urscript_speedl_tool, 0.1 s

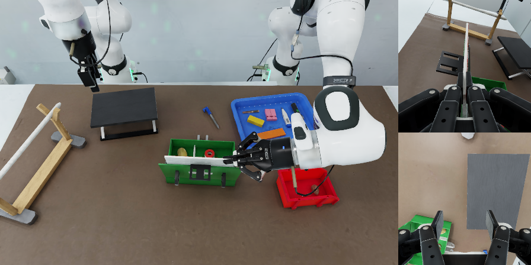R -305 548 594, 2 100 -2, -18 3 98, 60. L 82 596 355, -91 40 10, 1 -21 98, 6. Camera 847, 1 80 60, 100 -1 0

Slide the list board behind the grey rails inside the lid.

speedl(in_tool([0.000, 0.000, 0.000, 0.00, 0.00, 0.00]), a=5) # right
rq_move(79) # right
speedl(in_tool([-0.031, -0.001, 0.015, 0.00, 0.00, 0.00]), a=5) # left
rq_move(255) # left
